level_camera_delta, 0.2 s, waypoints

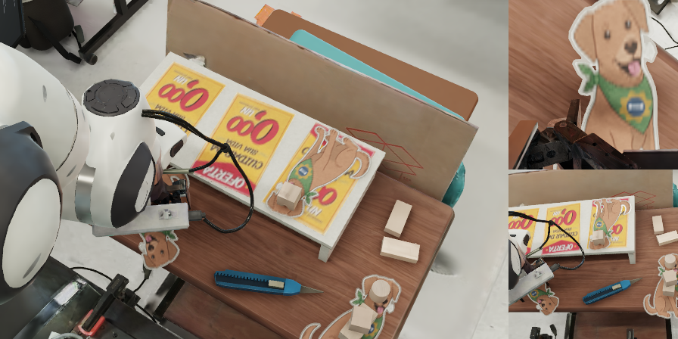R -177 947 464, -1 100 0, -99 -1 -10, 82. Camera 962, 0 86 51, 100 0 0

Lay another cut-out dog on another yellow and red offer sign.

R506510508501499498501
